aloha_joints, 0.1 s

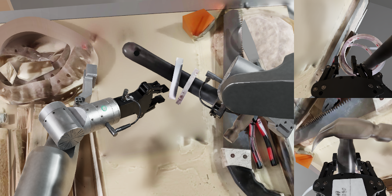R joints 75 40 -107 -103 -75 -56 43, 383 -161 147, 22 -6 -97, -73 66 -20, 37. L joints -13 11 25 -68 -112 46 25, 435 -36 113, 29 -82 -49, 41 -35 84, 25. Camera 122 57 983, 33 -7 -94, -20 -98 0
[-0.234, 0.190, 0.435, -1.192, -1.960, 0.806, 0.432, 0.36, 1.302, 0.698, -1.866, -1.800, -1.308, -0.979, 0.745, 0.54]

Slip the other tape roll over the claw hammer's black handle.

[-0.183, 0.294, 0.364, -1.305, -2.073, 0.856, 0.511, 0.36, 1.354, 0.664, -1.935, -1.792, -1.225, -0.914, 0.768, 0.00]
